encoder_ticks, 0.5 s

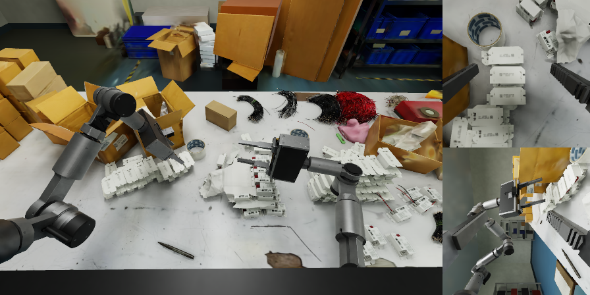R joints 124 -104 -55 -60 59 98 -6, 557 -63 234, 25 97 -1, 1 -1 -100, 76. L joints -129 -96 117 -81 -26 96 27, 638 163 141, 21 -37 -90, -88 -48 -1, 92. Torso joints 647. Base. Head 0 48. Camera 144 1 716, 67 0 -74, -1 -100 0
3460,864,1428,1360,2724,3158,1975,76,583,954,3376,1123,1757,3135,2350,92,647,0,0,2048,2048,2594

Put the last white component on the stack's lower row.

done
